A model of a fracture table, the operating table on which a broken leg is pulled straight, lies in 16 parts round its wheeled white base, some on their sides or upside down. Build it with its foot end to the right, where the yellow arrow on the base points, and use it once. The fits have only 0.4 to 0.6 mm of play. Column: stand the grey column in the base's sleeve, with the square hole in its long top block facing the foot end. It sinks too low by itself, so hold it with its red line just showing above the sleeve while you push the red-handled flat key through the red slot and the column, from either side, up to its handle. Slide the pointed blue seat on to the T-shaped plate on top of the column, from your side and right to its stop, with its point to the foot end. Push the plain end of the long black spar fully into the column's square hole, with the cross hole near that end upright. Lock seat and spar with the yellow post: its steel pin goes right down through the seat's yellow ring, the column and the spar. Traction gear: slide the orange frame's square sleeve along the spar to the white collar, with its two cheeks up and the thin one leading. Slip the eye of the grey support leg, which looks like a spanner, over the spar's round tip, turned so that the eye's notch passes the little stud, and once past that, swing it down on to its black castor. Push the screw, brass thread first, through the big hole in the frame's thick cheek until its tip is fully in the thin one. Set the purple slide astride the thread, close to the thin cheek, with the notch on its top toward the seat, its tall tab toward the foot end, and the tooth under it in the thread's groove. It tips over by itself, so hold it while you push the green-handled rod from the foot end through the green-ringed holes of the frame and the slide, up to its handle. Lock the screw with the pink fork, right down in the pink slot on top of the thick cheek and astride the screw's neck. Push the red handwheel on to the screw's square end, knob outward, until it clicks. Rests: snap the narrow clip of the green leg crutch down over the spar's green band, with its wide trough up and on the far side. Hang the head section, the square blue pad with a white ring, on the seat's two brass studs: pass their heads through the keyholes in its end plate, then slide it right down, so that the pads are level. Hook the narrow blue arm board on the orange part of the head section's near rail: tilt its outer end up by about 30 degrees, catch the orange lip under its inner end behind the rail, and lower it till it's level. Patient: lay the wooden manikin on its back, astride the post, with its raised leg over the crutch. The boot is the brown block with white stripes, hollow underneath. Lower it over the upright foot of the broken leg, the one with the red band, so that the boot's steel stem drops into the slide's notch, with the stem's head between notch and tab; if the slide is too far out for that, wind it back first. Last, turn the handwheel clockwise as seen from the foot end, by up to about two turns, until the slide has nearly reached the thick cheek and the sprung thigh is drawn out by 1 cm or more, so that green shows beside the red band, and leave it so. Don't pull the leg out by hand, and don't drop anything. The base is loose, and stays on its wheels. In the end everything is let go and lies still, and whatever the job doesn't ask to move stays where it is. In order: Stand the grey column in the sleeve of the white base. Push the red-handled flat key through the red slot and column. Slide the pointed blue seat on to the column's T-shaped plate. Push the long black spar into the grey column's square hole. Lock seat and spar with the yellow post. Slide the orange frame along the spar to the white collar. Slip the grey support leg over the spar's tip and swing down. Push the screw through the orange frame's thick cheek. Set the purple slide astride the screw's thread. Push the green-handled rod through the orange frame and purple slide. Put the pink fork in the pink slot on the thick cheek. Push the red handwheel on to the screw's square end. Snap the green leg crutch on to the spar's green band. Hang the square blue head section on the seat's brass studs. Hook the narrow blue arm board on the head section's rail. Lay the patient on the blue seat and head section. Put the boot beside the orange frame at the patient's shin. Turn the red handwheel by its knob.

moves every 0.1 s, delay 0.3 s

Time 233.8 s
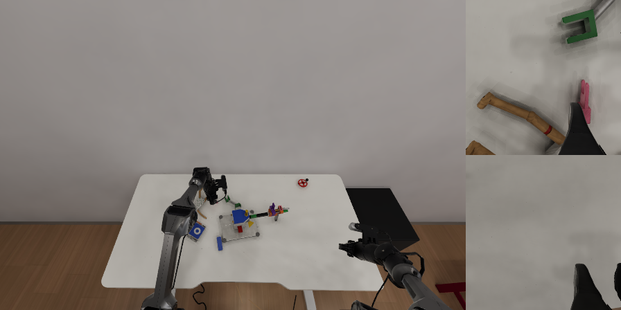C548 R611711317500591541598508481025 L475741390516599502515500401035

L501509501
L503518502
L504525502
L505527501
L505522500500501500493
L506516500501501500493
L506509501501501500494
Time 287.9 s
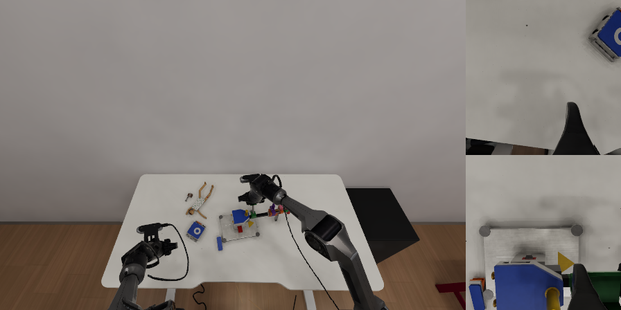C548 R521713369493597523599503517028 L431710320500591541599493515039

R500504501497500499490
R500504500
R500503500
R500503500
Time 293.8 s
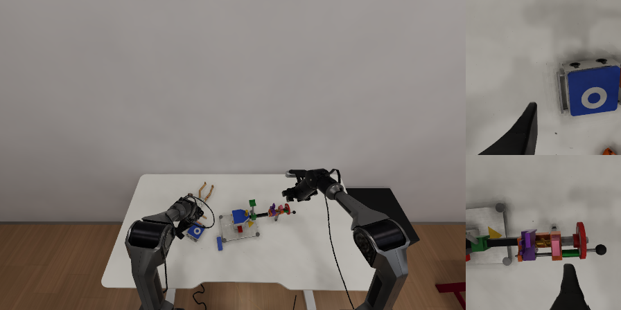C548 R567702363485597519599514509042 L450732349487599511557499582096

R562508445510509498500 L497511505
R558512440510511496500 L498507505
R548515440509511495500 L498504503
R541517442508511494500 L498502502
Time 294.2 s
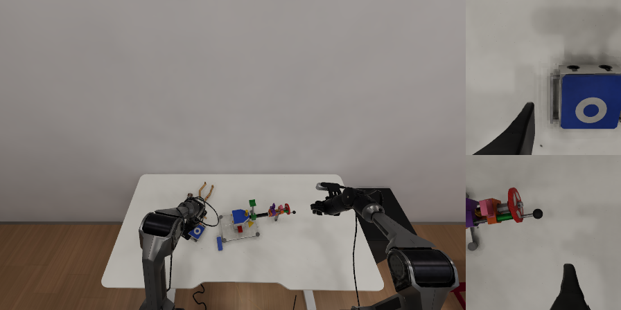C548 R591702348485595528599516500042 L451740351482598508549502587099

R529515453507508494500 L498501501
R521513462505507494500 L498500501
R514509474504505495500 L498500501
R510507481503504496500 L498500501
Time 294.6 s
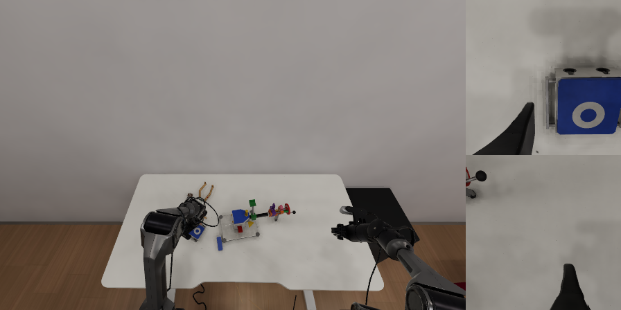C548 R606707327492593536599513488042 L451741352482598510549500587099

R507504488502502497500 L498500501
R505503491502501497500
R504502495
R503502497
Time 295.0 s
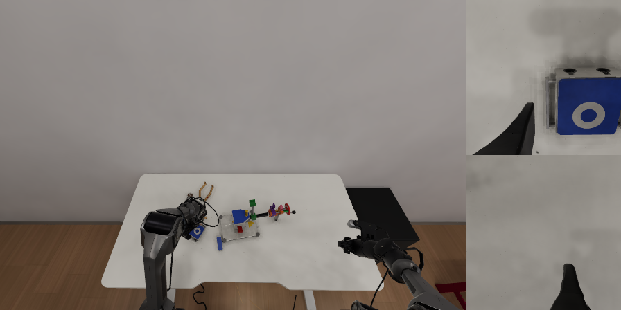C548 R610710318498592540598509483042 L451741352482598510549500587099

R502501499
R502501499
R502501498
R501501498
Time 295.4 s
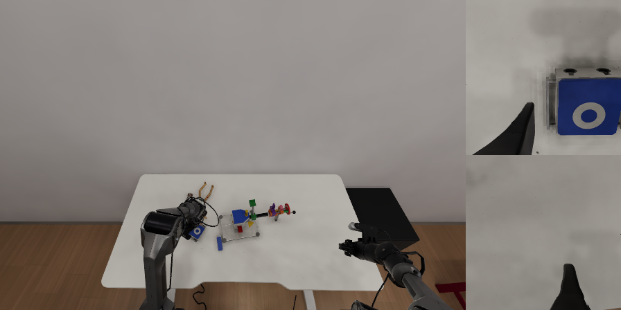C548 R611711317499591540598508483042 L451741352482598510549501587099

hold
hold
hold
hold
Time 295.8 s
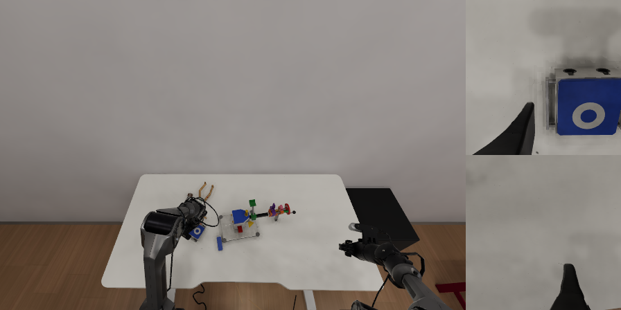C548 R611711317500591541598508482042 L451741352482598510549500587099

L498509501
L496518503
L495524504500499500500
L495525504
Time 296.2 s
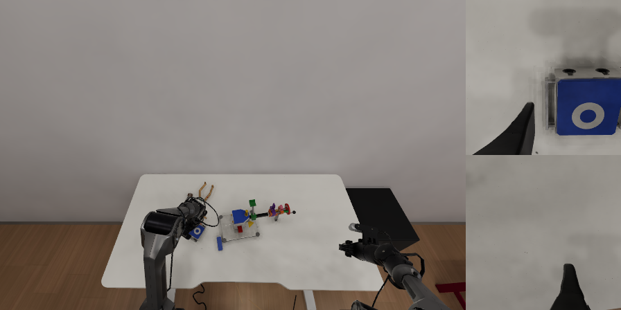C548 R611711316501591541598507482042 L451741352482598510549500587099

L496520503
L497515503
L498510503
L499506502
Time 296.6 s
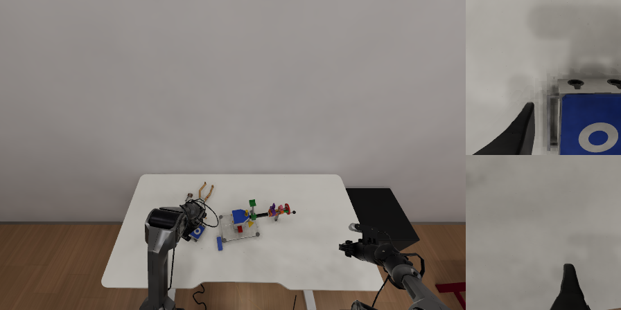C548 R611711316501591541598507482042 L449749352482598509549501587099

L500503501
hold
L500501501501500501494
L500500501501500501494
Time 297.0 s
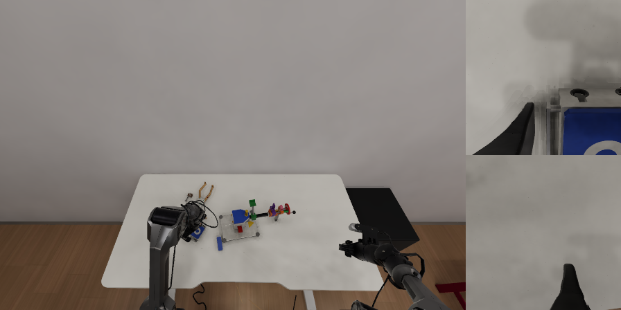C548 R611711316501591541598507482042 L449752353482598509549501587099

L500500500500500500491
L500500499500500500494
L501501499500500500460
L501501500500500500460
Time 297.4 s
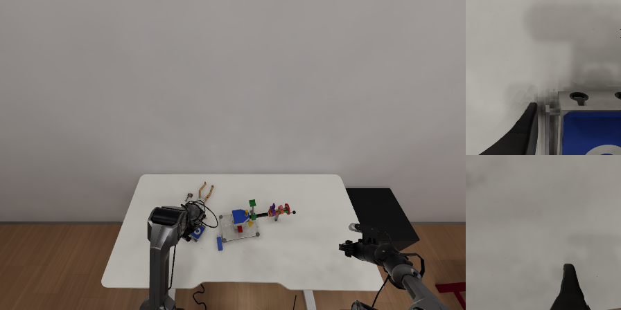C548 R611711316501591541598507482042 L448752353481598510548500588093

L500501499500500500460
L500501499500500500460
L500500499500500500460
hold
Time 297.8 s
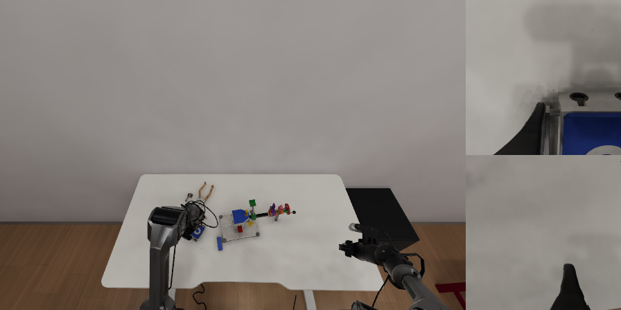C548 R611711316501591541598507482042 L448752353481598510548500588084

L500489499
L500477499
L505463500498511501490
L510452502496522502490
L518456502493538503490
L524463504492548503490
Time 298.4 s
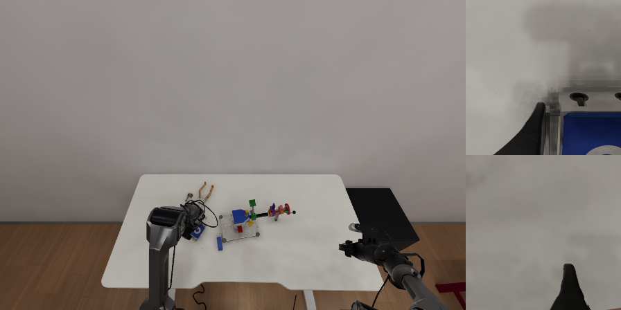C548 R611711316501591541598507482042 L449750354482598511549500587084

L529469505492555503490
L531471504492557503490
L532471503492557503490
L533472503492557503490
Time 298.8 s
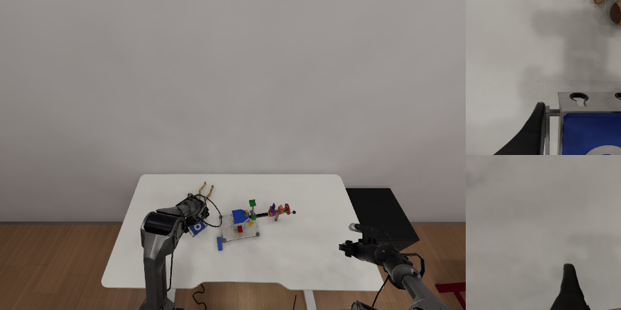C548 R611711316501591541598507482042 L453738355483598511579506561084

L534477501492557502490
L535481499492558501490
L536486498492558501490
L537488497492558500490
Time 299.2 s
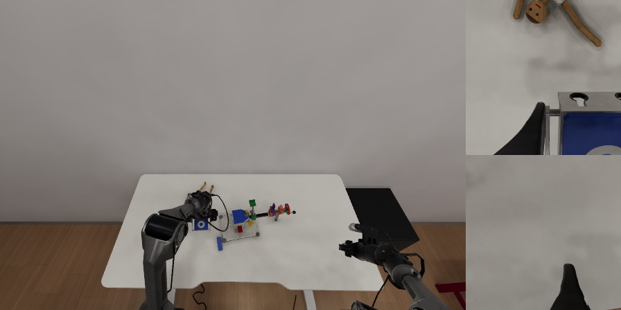C548 R611711316501591541598507482042 L463731356487599511599512501084

L538490496492557500490
L538493493491557499490
L535495492492553499490
L532495491493549498490
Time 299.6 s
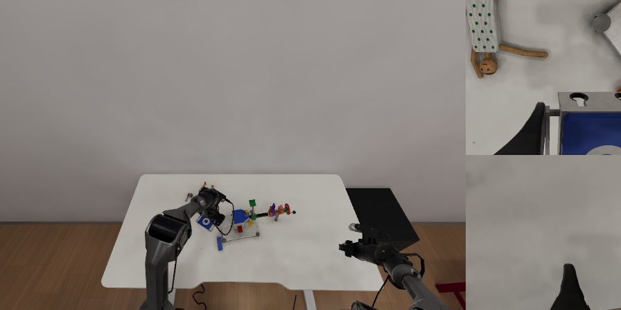C548 R611711316501591541598507482042 L474728356493599509580511441084

L529495493495537498490
L527495494496527498490
L524496497497514498490
L522496498498507498490
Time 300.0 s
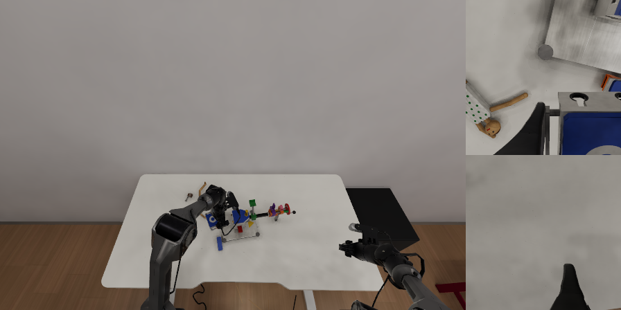C548 R611711316501591541598507482042 L484727355497600504534504406084

L517496498498503499490
L514497498
L509497497
L506497497
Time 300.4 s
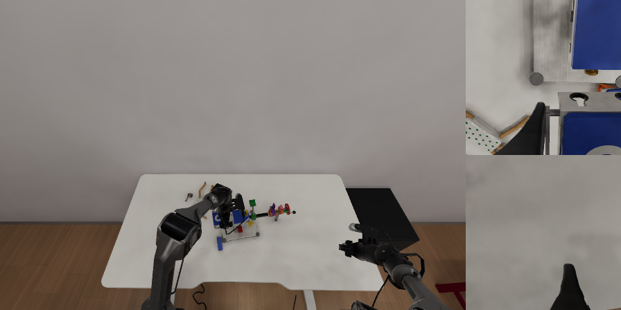C548 R611711316501591541598507482042 L490727355499600502518502402084

L505496497
L505496497
L505496497
L504497497
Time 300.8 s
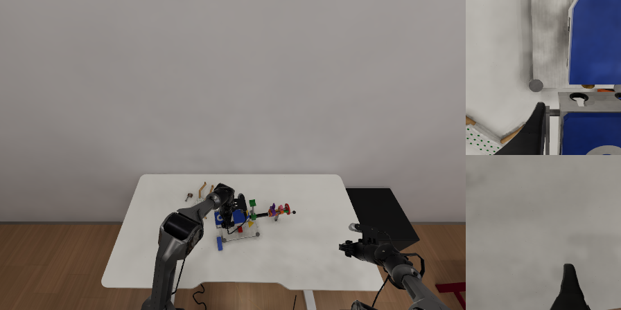C548 R611711316501591541598507482042 L492727355499600502517502401084

L502498498
L501499499
hold
hold
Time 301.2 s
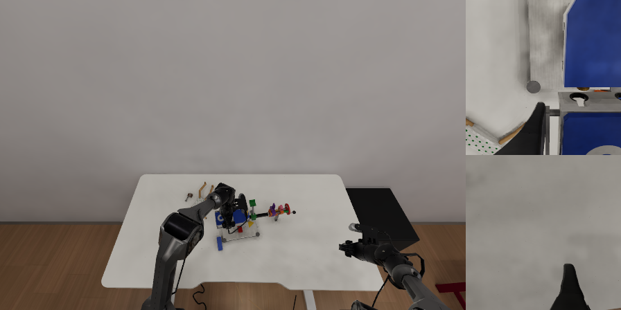C548 R611711316501591541598507482042 L493726354499600501517501401084

hold
L501498501
L502497501501500501490
L502497501
L502499500
L501500501
L500500501
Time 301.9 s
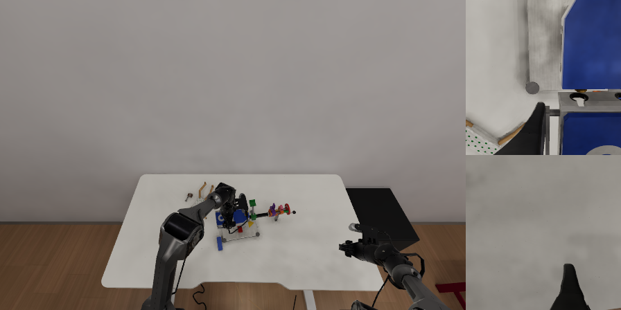C548 R611711316501591541598507482042 L493726354499600500517501402084

L500500502
L500501501
L502501502
L504502502
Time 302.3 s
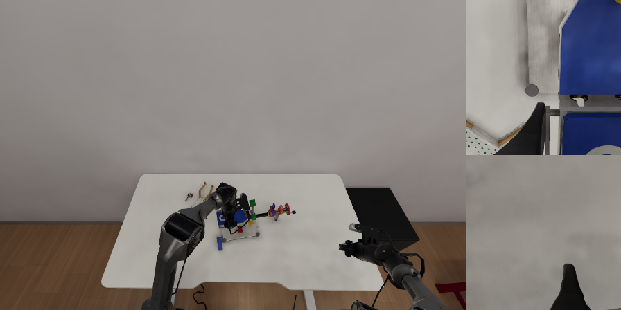C548 R611711316501591541598507482042 L494725354500600501518501402084

L505502502
L506502502
L506502502
L505502502
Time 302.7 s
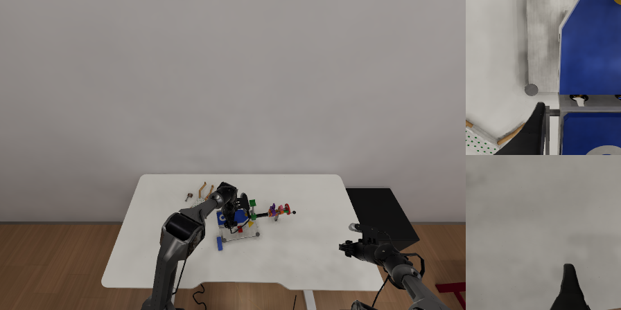C548 R611711316501591541598507482042 L495725354498600500518500402084

L505502502
L505502502
L505502502
L505501502
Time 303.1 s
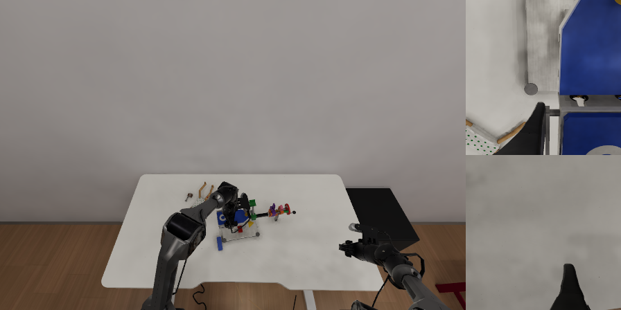C548 R611711316501591541598507482042 L495725354497600499518500402084

L505500502
L504499501
hold
hold
hold
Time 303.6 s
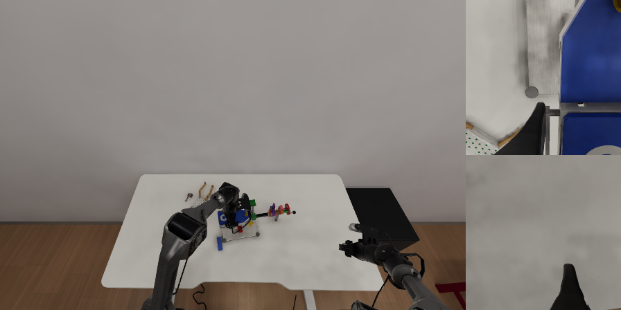C548 R611711316501591541598507482042 L496726354497600500517501402084

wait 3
L499501501501500499505
L500503501
L500505501
L500507501
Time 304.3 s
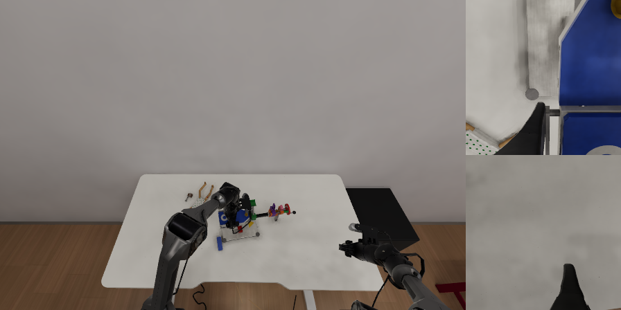C548 R611711316501591541598507482042 L496726355498600501517501401084

L500508501
L500508501
L500507501
L500507500
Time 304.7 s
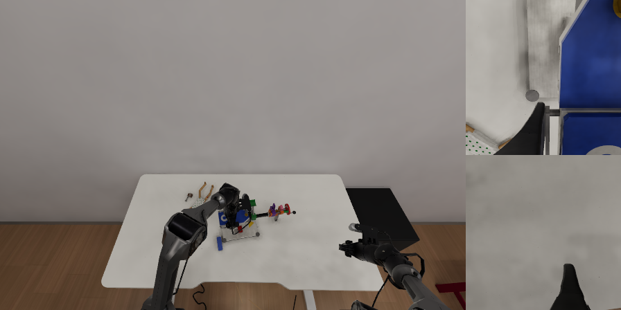C548 R611711316501591541598507482042 L496727355498600501517502402084

L500506501
L500506501
L500505500
L500505500
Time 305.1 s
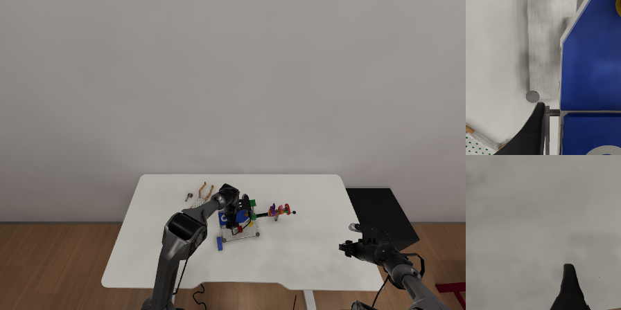C548 R611711316501591541598507482042 L496727355498600502517502402084

L500504501
L500503500
hold
hold
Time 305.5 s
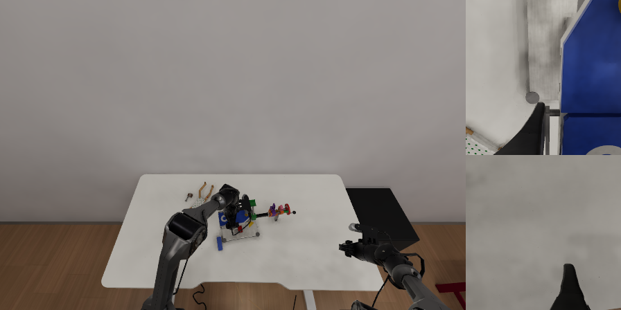C548 R611711316501591541598507482042 L496728355498600502517502402084

L500500500500500499516
L500500500500500499516
L499501500500500500510
L496501497
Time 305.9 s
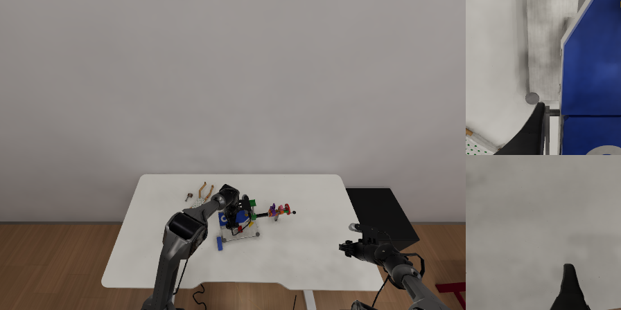C548 R611711316501591541598507482042 L496728355499600502517502402086

L495500497
L496500498
L497499499
L497499499
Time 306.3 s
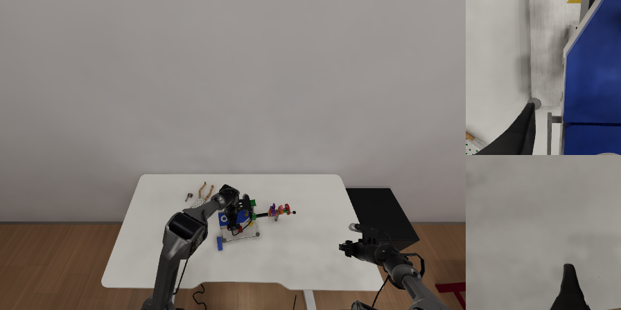C548 R611711316501591541598507482042 L498729355501600503518503402098

L498499499
L498500499
hold
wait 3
L500489500
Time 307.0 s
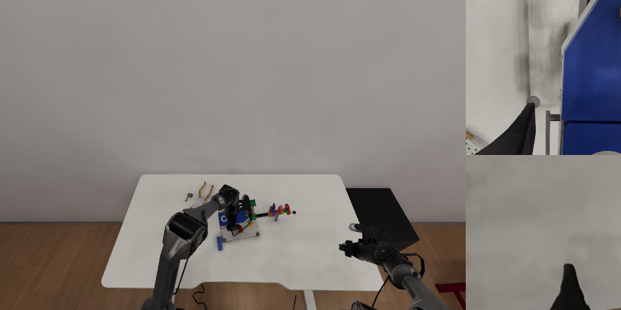C548 R611711316501591541598507482042 L497729355500600502517502402098

L501479500
L503469500501500498500
L506462501503499497500
L518455496506497490495
L530451489508495483495
L548451478509489473487
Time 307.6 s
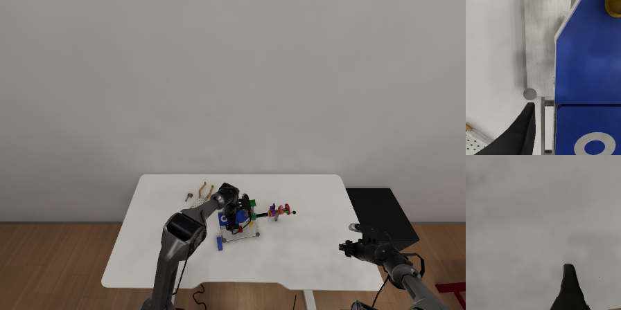C548 R611711316501591541598507482042 L496724354499600501517501402098

L562454470509484465490
L571478467504475462486
L574499466498468462490
L558523471493459467486
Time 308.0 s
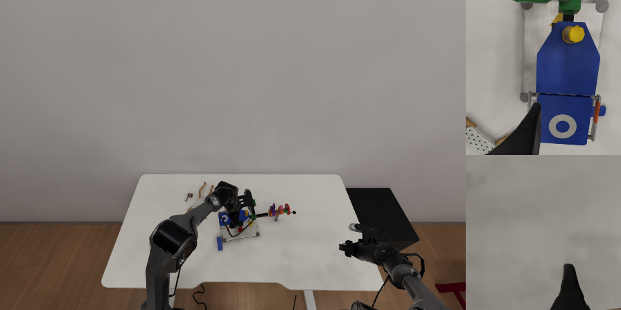C548 R611711316501591541598507482042 L504710349515599508524504403087

L542535475490452472491
L512543483492447482487
L488549488493444490491
L461548491497445499488
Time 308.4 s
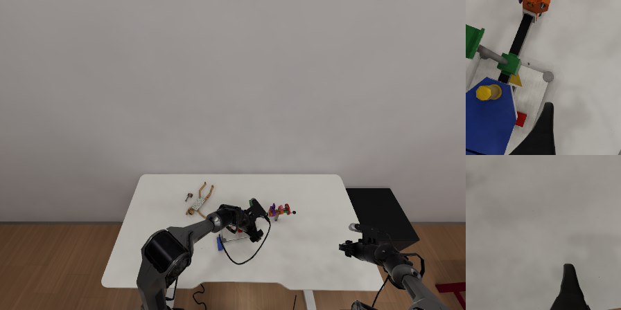C548 R611711316501591541598507482042 L524712335545588516554487417070

L444545492501447505491
L429536492505452511488
L421529491507456515491
L424518491508464515490
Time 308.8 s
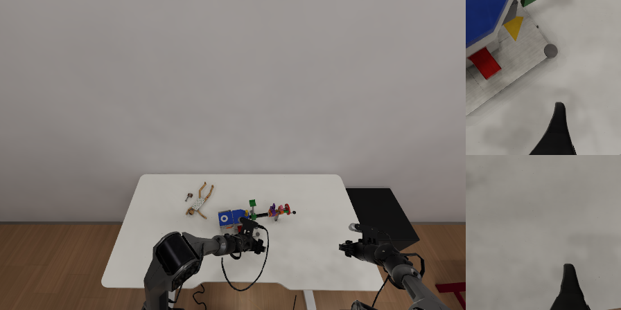C548 R611711316501591541598507482042 L520728328538586534589476461055

L430511491509470515493
L448509498507479511495
L465510505506486508500
L481511509504492504500
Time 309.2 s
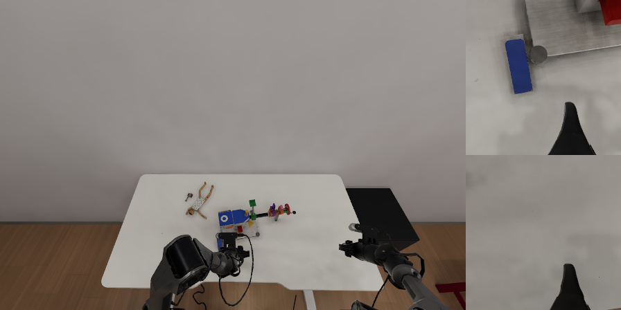C548 R611711316501591541598507482042 L496738324506587549600491502041

L488510510503496503500
L493507510503498502500
L496504510503499501500
L497501509503499501500
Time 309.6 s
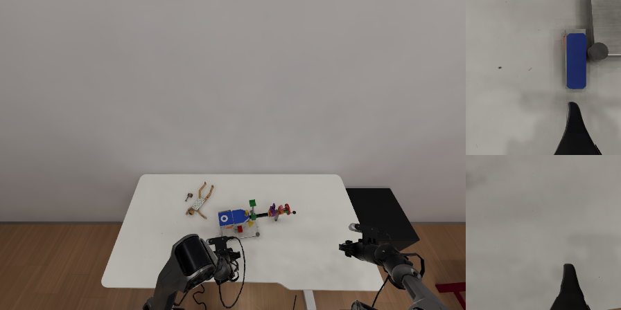C548 R611711316501591541598507482042 L486741323492585552599499516038

L499499508503499500500
L499498507503499500500
L499498507503499500500
L499498507503499501500
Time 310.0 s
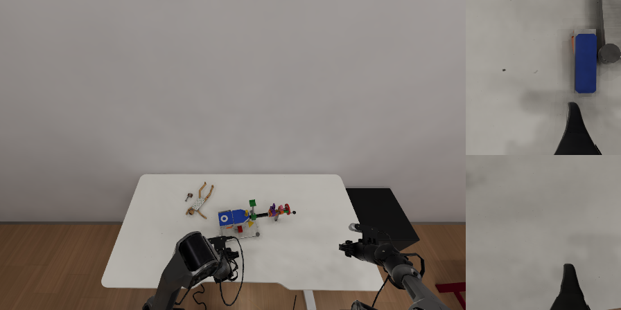C548 R611711316501591541598507482042 L485743324491585552599500516038

L498498506503498501500
L499498505503499501500
L499499503
L499500502
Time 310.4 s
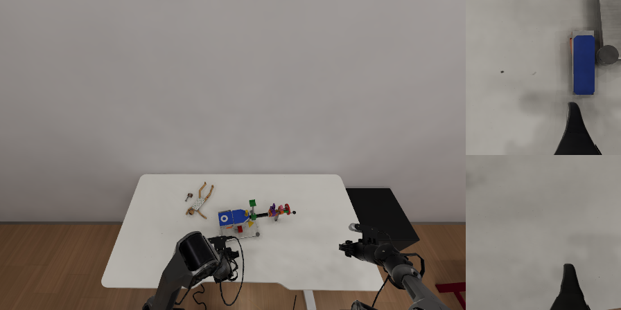C548 R611711316501591541598507482042 L485743325492584553599500516038

hold
hold
hold
L499507505
